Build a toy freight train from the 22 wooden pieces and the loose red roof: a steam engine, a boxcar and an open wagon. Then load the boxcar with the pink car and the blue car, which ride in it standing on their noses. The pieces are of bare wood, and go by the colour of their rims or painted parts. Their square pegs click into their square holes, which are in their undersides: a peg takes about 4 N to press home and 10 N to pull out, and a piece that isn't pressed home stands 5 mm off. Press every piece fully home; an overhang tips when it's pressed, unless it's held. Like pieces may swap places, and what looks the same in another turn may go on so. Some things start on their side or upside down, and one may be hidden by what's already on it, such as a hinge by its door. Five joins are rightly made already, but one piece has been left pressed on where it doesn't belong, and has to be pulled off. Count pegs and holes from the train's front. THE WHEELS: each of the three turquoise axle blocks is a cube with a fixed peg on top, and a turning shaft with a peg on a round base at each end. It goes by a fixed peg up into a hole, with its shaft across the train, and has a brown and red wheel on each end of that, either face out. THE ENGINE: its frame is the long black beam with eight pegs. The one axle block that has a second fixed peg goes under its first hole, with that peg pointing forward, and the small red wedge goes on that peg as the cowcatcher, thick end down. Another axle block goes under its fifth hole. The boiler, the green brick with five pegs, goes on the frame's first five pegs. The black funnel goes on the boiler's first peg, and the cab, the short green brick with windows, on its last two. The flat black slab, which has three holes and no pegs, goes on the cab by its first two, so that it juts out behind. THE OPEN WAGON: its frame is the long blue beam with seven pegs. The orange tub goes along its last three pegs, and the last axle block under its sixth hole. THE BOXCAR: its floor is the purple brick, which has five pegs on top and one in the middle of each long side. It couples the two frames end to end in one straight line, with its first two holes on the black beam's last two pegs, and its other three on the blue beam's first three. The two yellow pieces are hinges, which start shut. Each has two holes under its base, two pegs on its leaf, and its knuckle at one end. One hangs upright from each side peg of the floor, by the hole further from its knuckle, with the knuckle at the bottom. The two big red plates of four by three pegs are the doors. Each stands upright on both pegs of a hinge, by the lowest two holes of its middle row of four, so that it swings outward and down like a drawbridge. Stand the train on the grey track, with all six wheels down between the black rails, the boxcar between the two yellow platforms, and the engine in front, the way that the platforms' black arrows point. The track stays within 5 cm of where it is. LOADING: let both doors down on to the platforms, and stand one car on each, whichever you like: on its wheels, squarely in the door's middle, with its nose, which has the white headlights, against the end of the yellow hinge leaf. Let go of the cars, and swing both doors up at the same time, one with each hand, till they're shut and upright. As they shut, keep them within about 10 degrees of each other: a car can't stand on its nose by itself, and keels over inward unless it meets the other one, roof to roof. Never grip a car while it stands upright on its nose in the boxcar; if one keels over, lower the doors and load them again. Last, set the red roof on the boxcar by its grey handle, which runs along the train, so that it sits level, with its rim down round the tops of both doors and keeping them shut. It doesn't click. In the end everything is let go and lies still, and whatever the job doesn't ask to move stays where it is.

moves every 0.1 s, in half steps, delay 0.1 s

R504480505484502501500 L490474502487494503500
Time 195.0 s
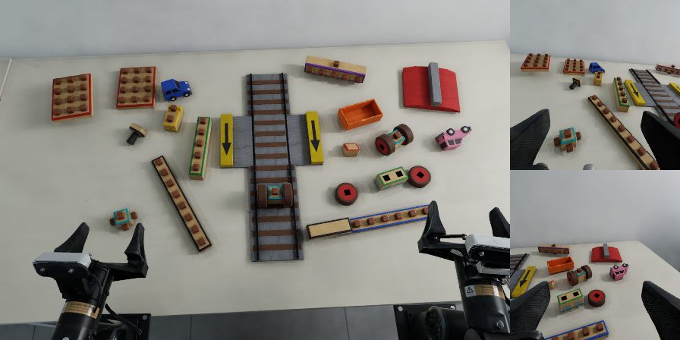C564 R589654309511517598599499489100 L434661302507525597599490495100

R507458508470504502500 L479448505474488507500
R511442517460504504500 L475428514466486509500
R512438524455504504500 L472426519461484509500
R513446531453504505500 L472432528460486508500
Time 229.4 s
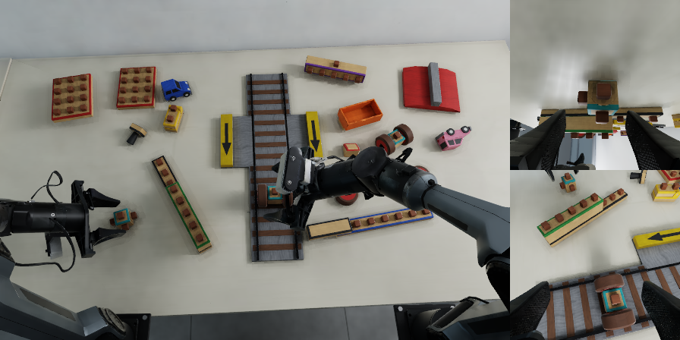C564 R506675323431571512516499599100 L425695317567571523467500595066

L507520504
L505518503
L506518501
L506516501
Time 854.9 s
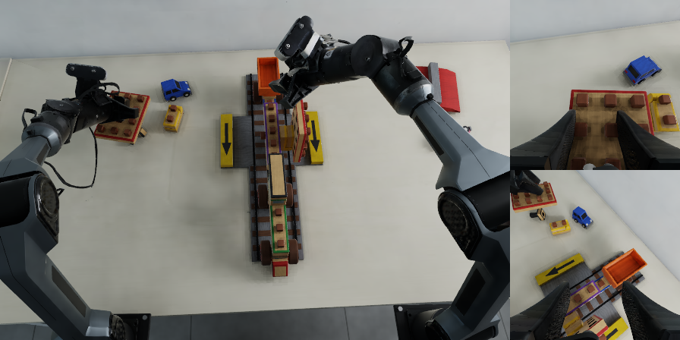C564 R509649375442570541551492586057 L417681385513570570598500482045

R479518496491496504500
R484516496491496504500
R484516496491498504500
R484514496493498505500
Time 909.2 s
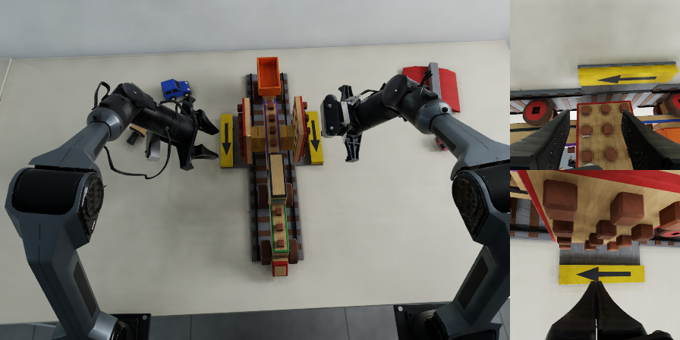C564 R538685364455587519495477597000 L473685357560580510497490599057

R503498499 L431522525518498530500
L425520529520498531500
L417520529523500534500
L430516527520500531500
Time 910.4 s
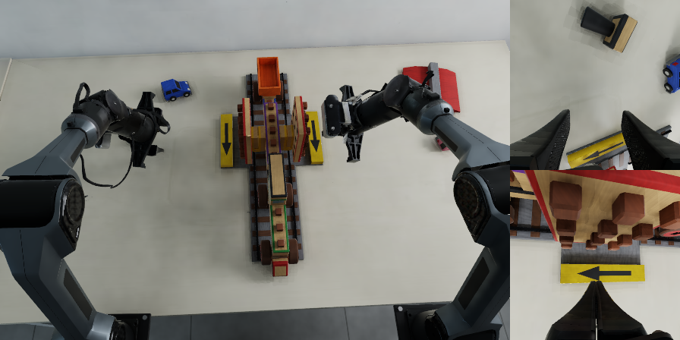C564 R538685364455587518495477597000 L441690366520592533512465593057

L434492527521506529500
L428488530524508533500
L423484532525510538500
L414476536528514542500
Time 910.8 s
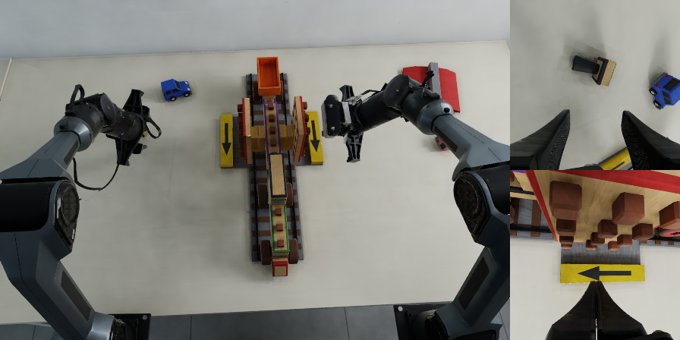C564 R538685364455587518495477597000 L428689369505591542525458587057

L411472537529516544500
L417466538529518544500
L423464537529520544500
L430462536530524542500
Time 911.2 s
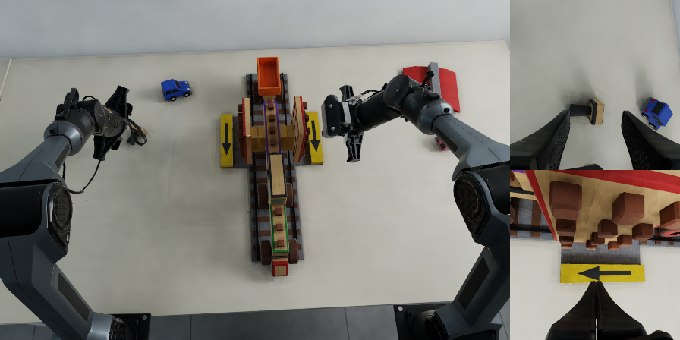C564 R538685364455587518495477597000 L415685373490584553543455579057

L437460535528526542500
L446460535526528541500
L452458536526528541500
L460458533525532540500
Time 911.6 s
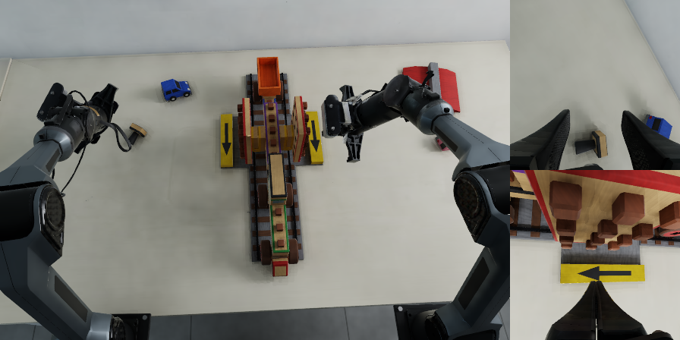C564 R538685364455587518495477597000 L406681377481574564562459566057

L468458531525532538500
L476460528525534535500
L484462528522536536500
L493466526520538535500
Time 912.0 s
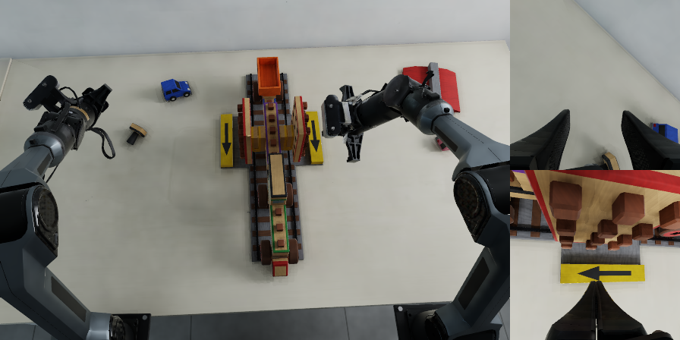C564 R538685364455587518495477597000 L401677380480565573577465553057

L501468523521540533500
L508472520519542532500
L514476516518544530500
L522482514515546528500
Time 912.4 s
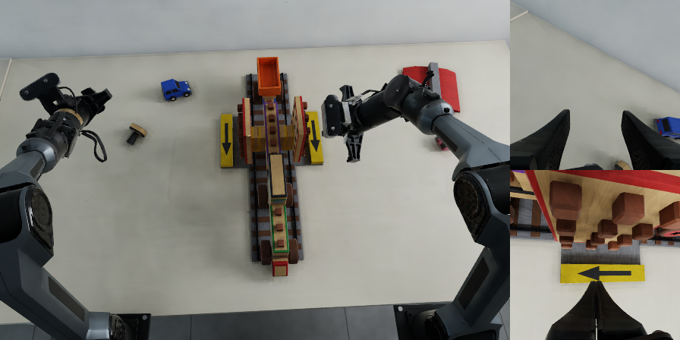C564 R538685364455587518495477597000 L400674382485557581591476533057

L529488508514546525500
L537494503511548522500
L542500497510548519500
L546508490507550517500
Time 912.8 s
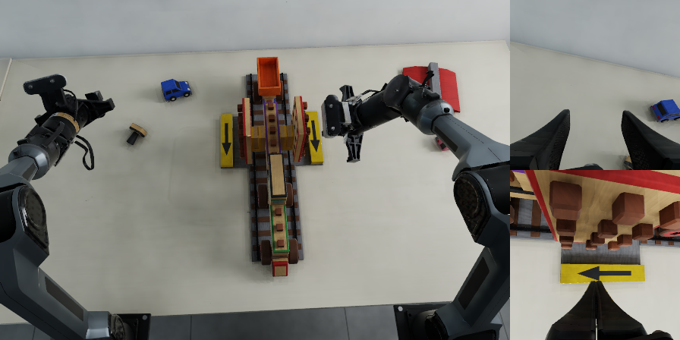C564 R538685364455587518495477597000 L404673381500551586599490506057

L550514485505552516500
L554522478503552513500
L559528472502554510500
L562534462498554508500
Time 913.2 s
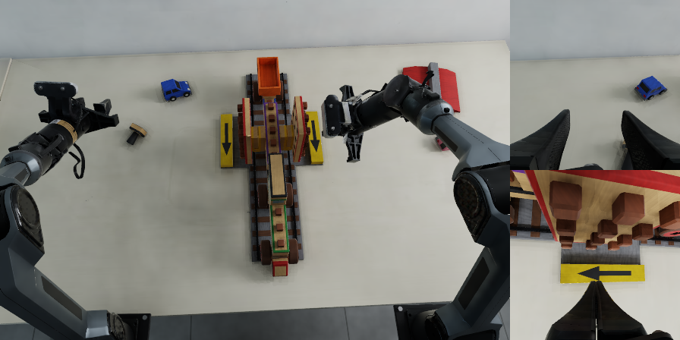C564 R538685364455587518495477597000 L410675378515551585599498484057

L562536458497554505500
L548526468499538502500
L543528473498532499500
L538528475496528498500
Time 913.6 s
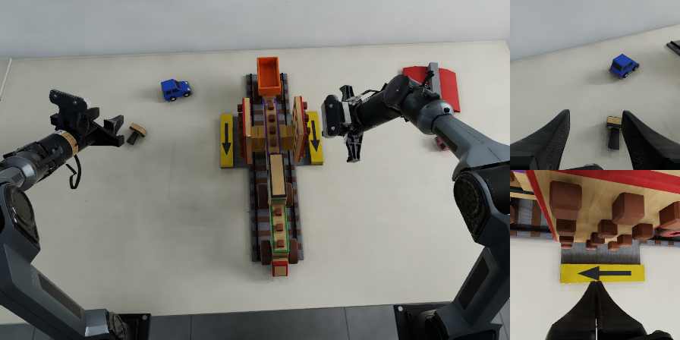C564 R538685364455587518495477597000 L416680373530553579593502463057

L538530475496528498500
L534528477497526496500
L530526486498518495500
L523522494498512495500
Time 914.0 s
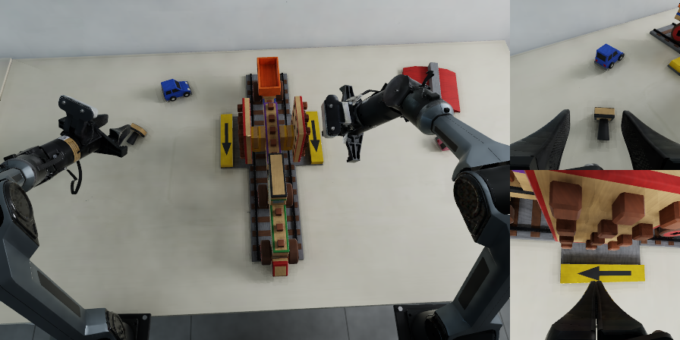C564 R538685364455587518495477597000 L419684371538554575588502453057

L520520501500508496500
L519518503500506496500
L517518506501504494500
L520516508501504494500
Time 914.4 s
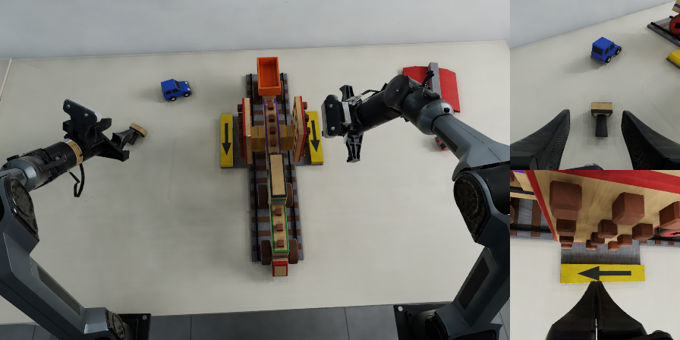C564 R538685364455587518495477597000 L420687370539555574588502452057

L519510507501504494500
L518504505501504494500
L516500504501504494500
L516500504501504494500
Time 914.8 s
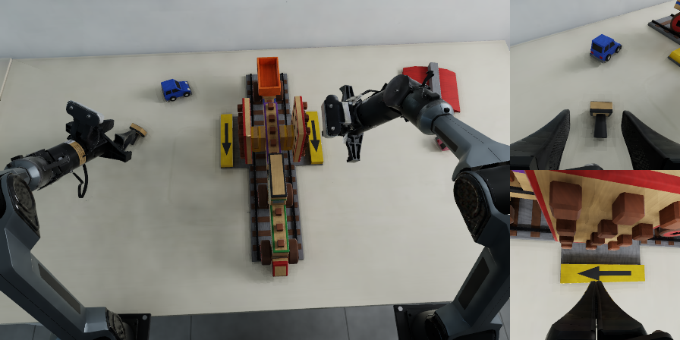C564 R538685364455587518495477597000 L420688371539555574588502452057

L516500504503504495500
L514500503503504495500
L514500503501504494500
L517500502501504494500
L517500502501504494500
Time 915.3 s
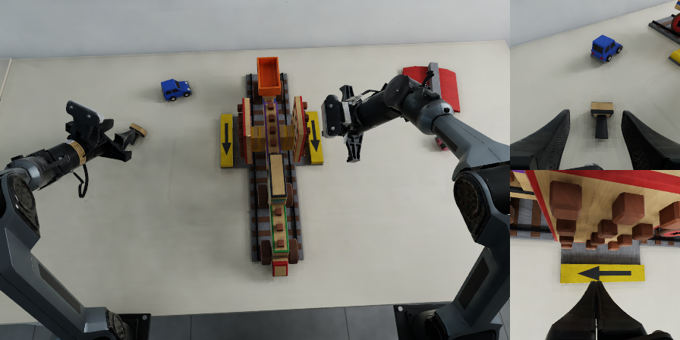C564 R538685364455587518495477597000 L420688371539555574588502452057

L517500502500506496500
L515500501501504494500
L515500501501504494500
L515500501500506496500
L515500501501504494500
L515500501501504494500
L517500502500506496500
L515500501501504494500
L515500501501504494500
L517500502500506496500
L515500501501504494500
L515500501501504494500
L515500501500506496500
L517500502501504494500
L517500502501504494500
L515500501500506496500
L515500501501504494500
L515500501501504494500
L515500501500506496500
L515500501501504494500
L515500501501504494500
L515500501500506496500
L517500502501504494500
L515500501501504494500
L515500501500506496500
L515500501501504494500
L515500501501504494500
L515500501500506496500
L515500501501504494500
L515500501501504494500
L515500501500506496500
L517500502501504494500
L515500501501504494500
L515500501500506496500
L515500501501504494500
L515500501501504494500
L515500501500506496500
L515500501501504494500
L515500501501504494500
L515500501500506496500
L515500501501504494500
L515500501501504494500
L515500501500506496500
L515500501501504494500
L515500501501504494500
L515500501500506496500
L515500501501504494500
L515500501501504494500
L515500501500506496500
L515500501501504494500
L515500501501504494500
L515500501500506496500
L515500501501504494500
L515500501501504494500
L515500501500506496500
L515500501501504494500
L515500501501504494500
L515500501500506496500
L515500501500504496500
L520516508501506494500
L525528513501506494500
L528534516501506494500
L524520515504504493500
L522514514504504493500
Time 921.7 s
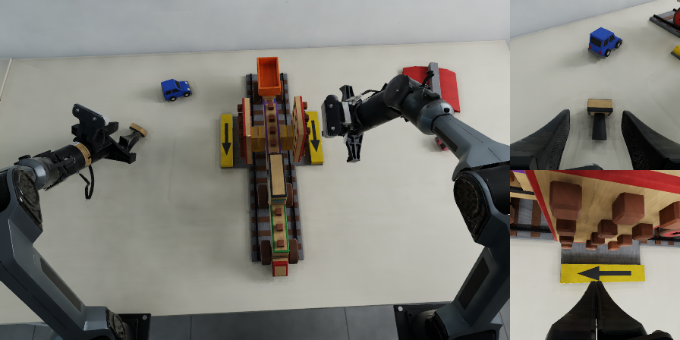C564 R538685364455587518495477597000 L422694372540556573588501452057

L519510515503504495500
L520512513503504495500
L520512513505504496500
L518512514505504496500
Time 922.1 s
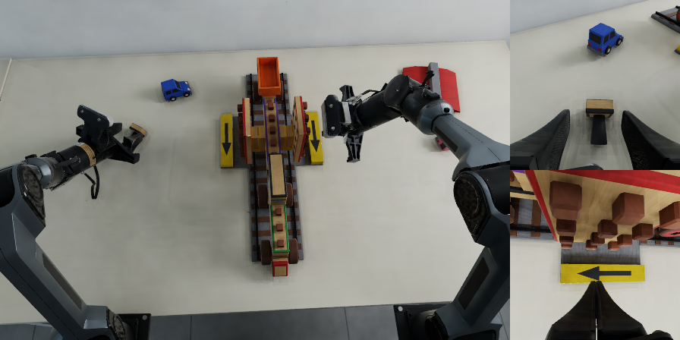C564 R538685364455587518495477597000 L423696373539555573588501452057

L518512514503504495500
L519510512503504495500
L518504509503504495500
L516500508503504495500
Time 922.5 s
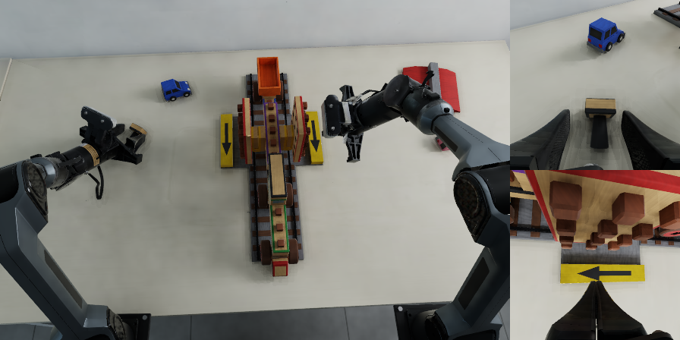C564 R538685364455587518495477597000 L423699374539556573588501452057

L514496507503504495500
L514496507503504495500
L515496506503504495500
L516498504503504495500
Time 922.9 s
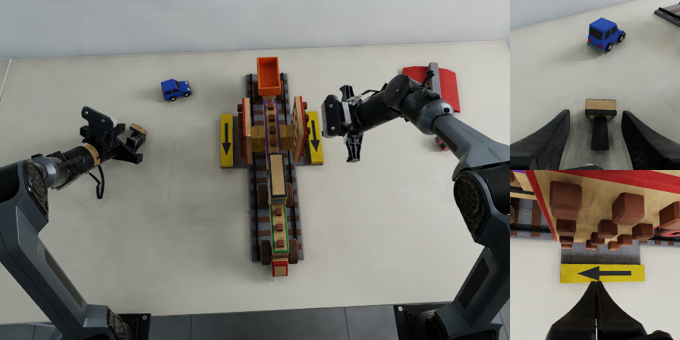C564 R538685364455587518495477597000 L423698375539555574588501452057

L516498504503504495500
L516498504503504495500
L516498504503504495500
L516498504503504495500
L516498504503506495500
L516498504503506495500
L516498504503504495500
L516498504503504495500
L519496503503506495500
L521496504501506494500
L519496503502504492500
L519496503503504495500
L519496503503504495500
L519498503503506495500
L517498502501504494500
L517496502501504494500
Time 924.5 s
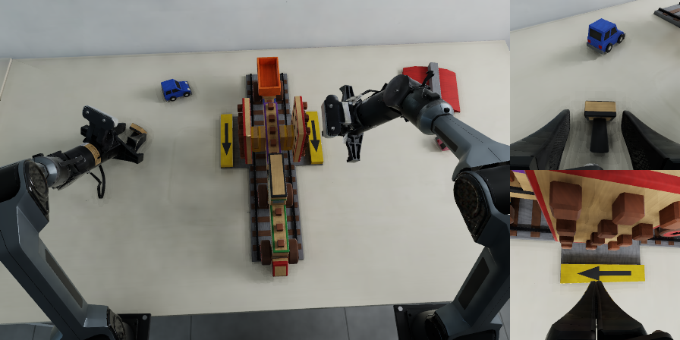C564 R538685364455587518495477597000 L423698375539555574588501452057

L517498502501504494500
L517498502503504495500
L517498502503504495500
L517498502503506495500
L517498502501504494500
L517498502501504494500
L517498502501504494500
L515498501503506495500
L517498502503506495500
L517498502503506495500
L515498501501504494500
L521496502501504494500
L525496504501504494500
L525496504503506495500
L521496502503504495500
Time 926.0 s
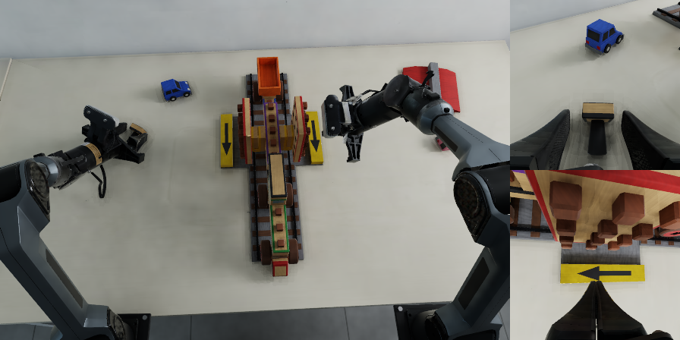C564 R538685364455587518495477597000 L425698375540555573587501451057

L515496501501504494500
L515496501501504494500
L515498501501504494500
L515498501503504495500
L515496501503504495500
L515498501501504494500
L515498501501504494500
L515498501501504494500
L515498501503504495500
L515498501503504495500
L515498501501504494500
L515498501501504494500
L515498501501504494500
L515498501501504494460
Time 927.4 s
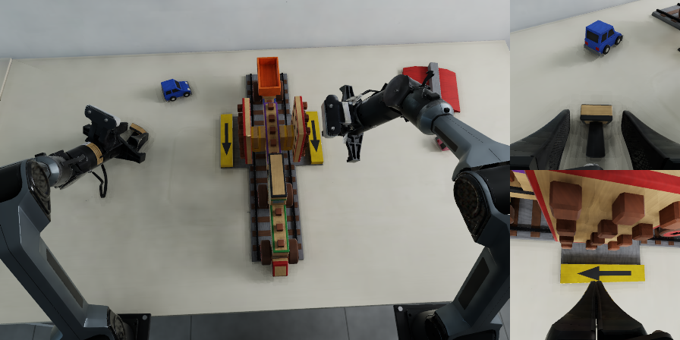C564 R538685364455587518495477597000 L425698375540555574587501452057

L515498501501504494460
L515498501501504494460
L515498501501504494470
L515498501501504494470
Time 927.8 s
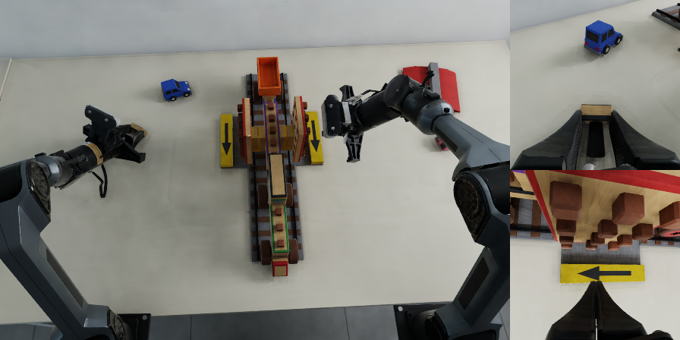C564 R538685364455587518495477597000 L425698375540555574588501452031

L515498501503504495470
L512498502
L508498502
L504498500
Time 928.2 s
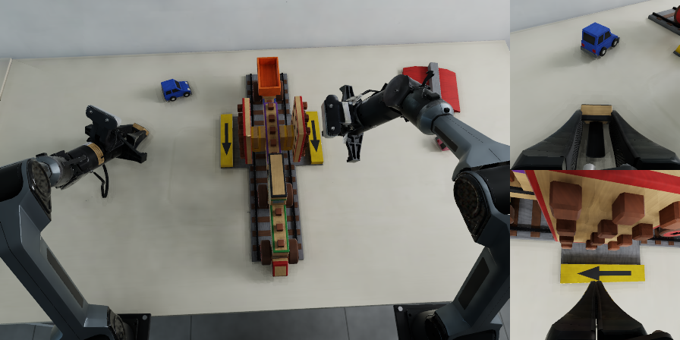C564 R538685364455587518495477597000 L426698375542553573587500451031

hold
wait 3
R499458479508500502500 L501454503502498501490
R500416462514500503500 L500408504502496501490
R499390441520500506500 L500384518504480497490
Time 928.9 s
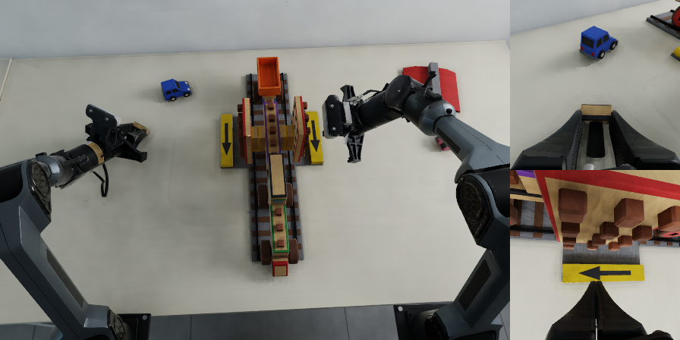C564 R538676360454586523496471596000 L427690376542552575587500451031

R496386428520502506500 L496382529506466492490
R496398412517502506500 L495396531506458488490
R494408402514502507500 L492404528507454481490
R493430404510502507500 L494424517504458479490
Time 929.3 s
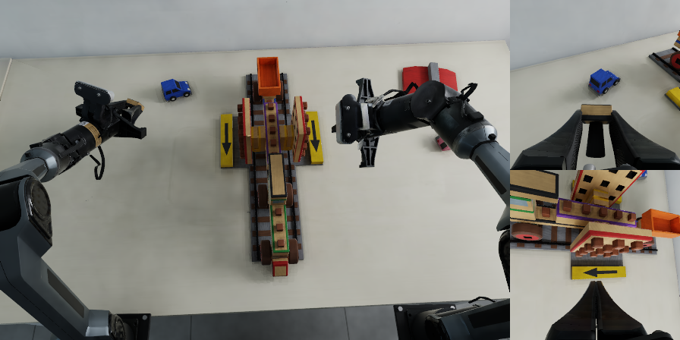C564 R538657347450580534499460592000 L428672381530545584595496469031

R495450410508502506500 L495440509501462480490
R497462415505502507500 L496452503499466479490
R498478443 L494470499498476486490
R498484443500502504500 L495472497498478486490
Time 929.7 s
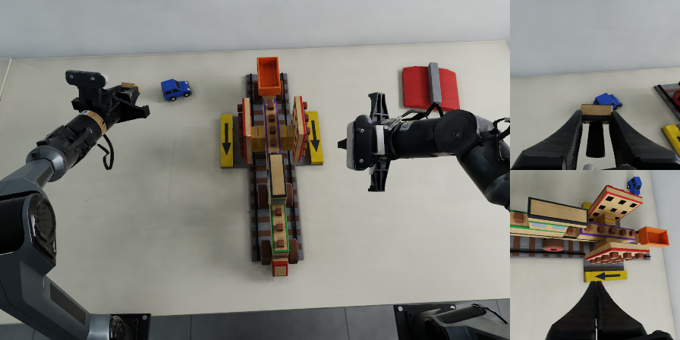C564 R538650336448577537501456590000 L429665382522542588598487482031

R497486431500504504500 L497470494498476483490
R497484415501504507500 L499466493498474479490
R498490438 L498474495498480483490
R498500438495502506500 L500478491498480483490
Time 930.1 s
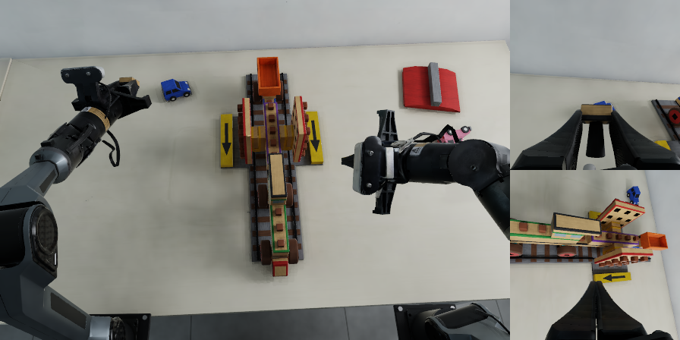C564 R538647325446574540504455589000 L430660382516540590597478492031

R498510429492504507500 L501478489496478482490
R498514413489504508500 L505474487496476478490
R497512436493502505500 L501480489496482482490
R494526441482504504500 L504482484495480479490
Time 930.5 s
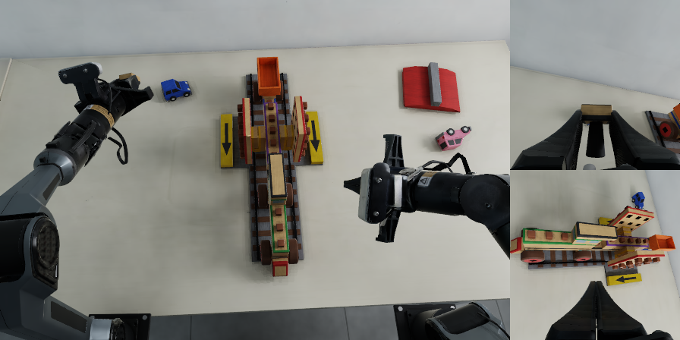C564 R537647313443573538508458591000 L431657381512540591595469502031

R489540438471506503500 L507482481493478474490
R491542444471508503500 L507482481492480476490
R486550457467508499500 L512484477491478470490
R481556472462508496500 L517486471488476467490
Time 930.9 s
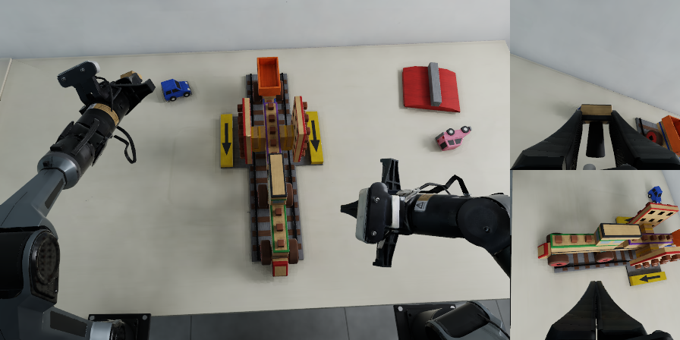C564 R535653304442577529512473596000 L434654378508542591588455513031

R472564492456508489500 L525488465486474461490
R468570510454508485500 L528492463485474459490
R469560525463506485500 L533500458482476457490
R473548531473504486500 L536504456479476458490
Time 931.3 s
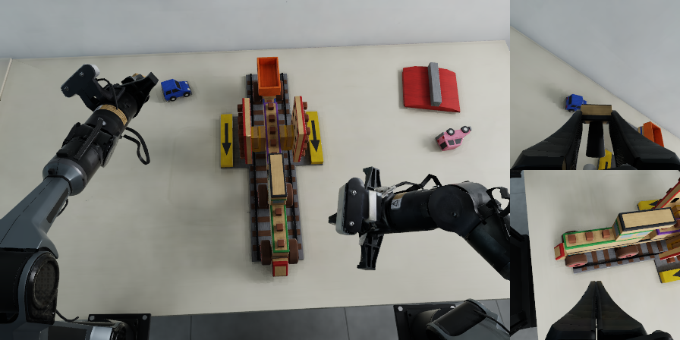C564 R531664306449585511516496599000 L440652373506547588574438527031

R484530523487500491500 L538508452477478457490
R492516512494498495500 L541510451476480459490
R496508503 L544514449476482459490
R497504501 L548516446475484460490
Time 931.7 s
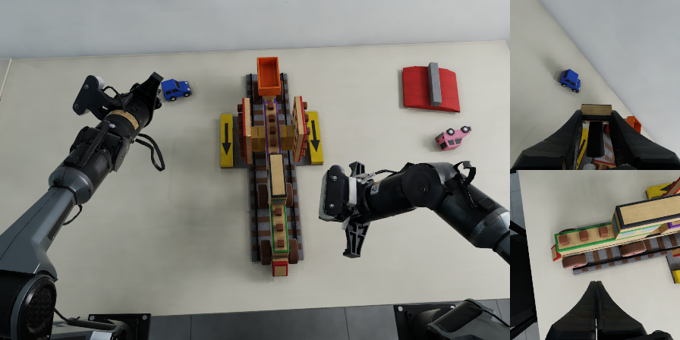C564 R529666308451587508516500599000 L447653367509554584557428540031

R497504501 L552518443474486459490
R497506501 L553518442471486460490
R497506501 L556520439468488461490
R497506501 L560520436468490461490
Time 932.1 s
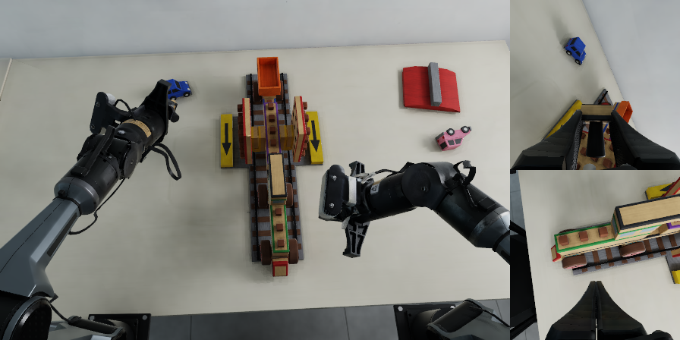C564 R529666308451587508516500599000 L457656358517563575534424556031

R497506501 L562520433466492462490
R498506499 L563520431466492462490
R498504499 L542514450475494474490
L543514448474496476490
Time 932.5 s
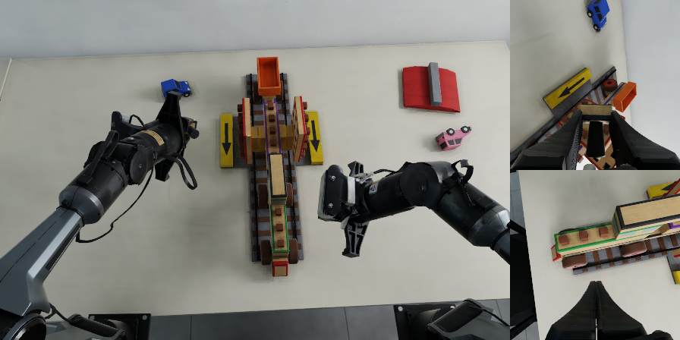C564 R529666308451587508516500599000 L467658349527570566518429568031

L548514442473496475490
L542510450477498479490
L545510444473498477490
L550510438470498475490
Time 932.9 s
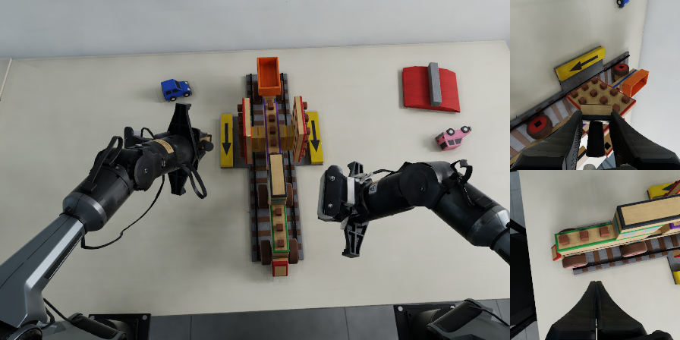C564 R529666308452587508515500599000 L473659343534573559509435575031

L542508445474500480490
L545508440471500478490
L550506434469500477490
L542506441472502481490
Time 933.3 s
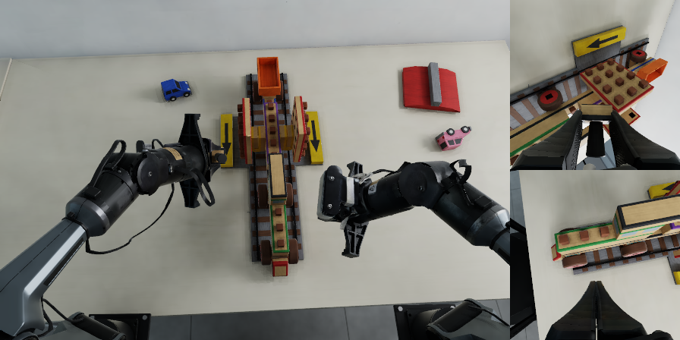C564 R529666308452587507515500599000 L481660335543576549502445583031

L545504435470502480490
L547502430466502478490
L541502438472502481490
L544500433470502480490
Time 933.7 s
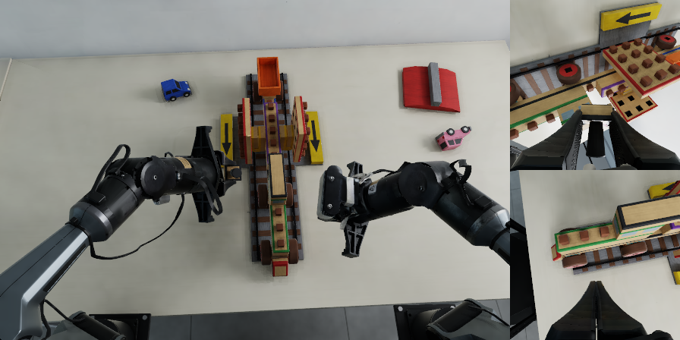C564 R529666308452587507515500599000 L488661326551577538497458591031

L547498425465504480490
L540496435471504483490
L540496431466506483490
L544494424464506482490
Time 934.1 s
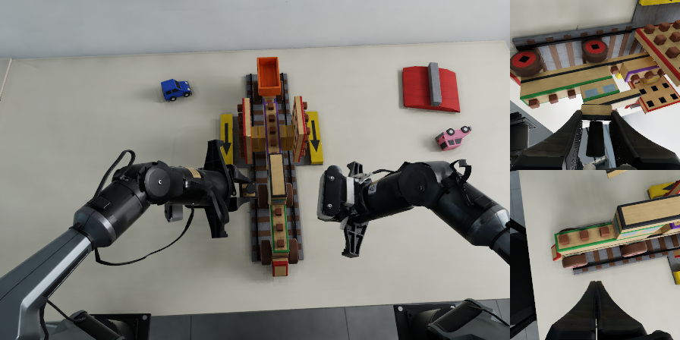C564 R529666308452587507515500599000 L496660316560576524494474596031

L537496433468506483490
L539498428465506484490
L542500423464506483490
L535502432466506487490
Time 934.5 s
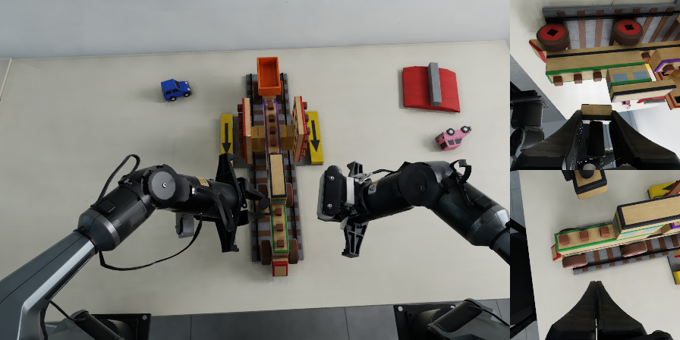C564 R529666308452587507515500599000 L502659308567573513494487599031

L527522448475504492490
L519538463484504496490
L515546472489504499490
L512540481494502499490
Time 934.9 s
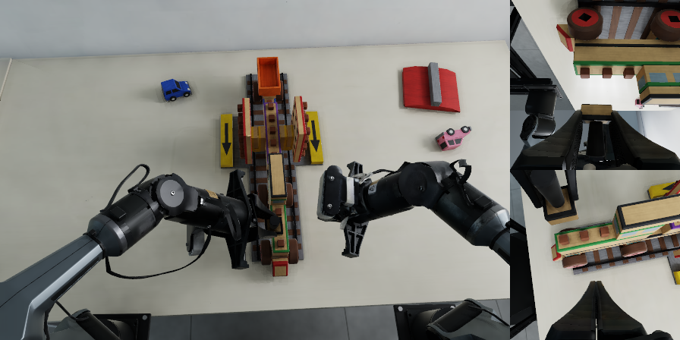C564 R529666308452587507515500599000 L506664301569572504496498600031

L511530488
L508526488
L506522489
L506522489
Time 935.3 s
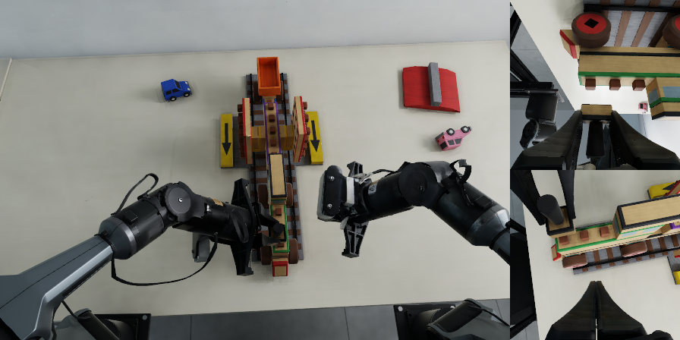C564 R529666308452587507515500599000 L507668300570572504495499600031

L506520489
L505522491
L505520491
L503514490
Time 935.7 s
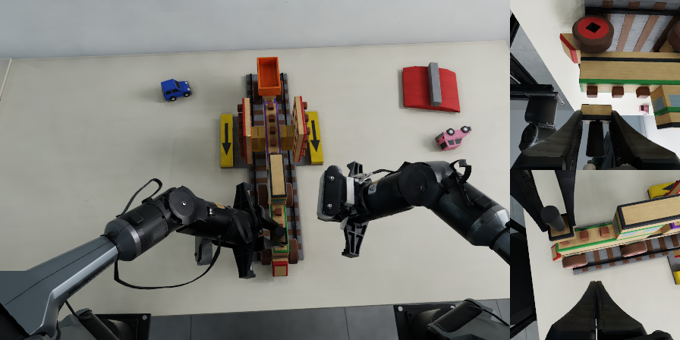C564 R529666308452587507515500599000 L508671300570572504495499600031

L502508492
L500506491
L499506493
L499506493
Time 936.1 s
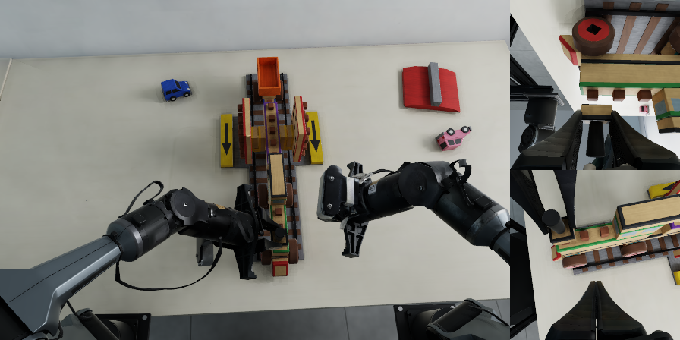C564 R529666308452587507515500599000 L508671299570572504495498600031

L500504491
L499504493
L499504493
L499504493
L499504493
L499504493
L501504494
L500502496
hold
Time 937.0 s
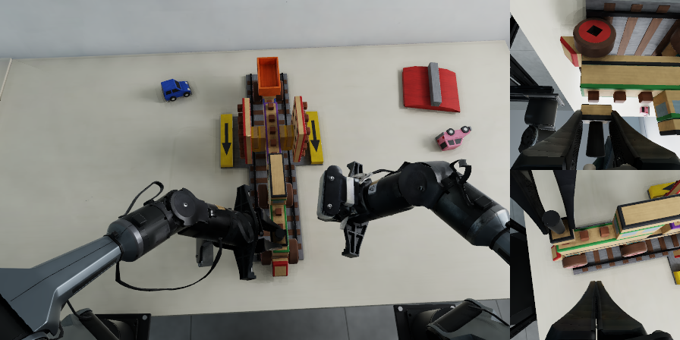C564 R529666308452587507515500599000 L508672299570572504495499600031

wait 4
L504504497
L505508498
L505508498
L505508498
L504506500
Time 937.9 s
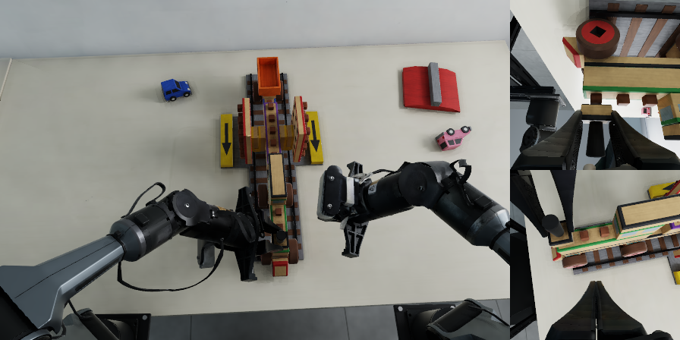C564 R529666308452587507515500599000 L509673298570572502496500600031

L504506502
L503504504
L501502503
hold
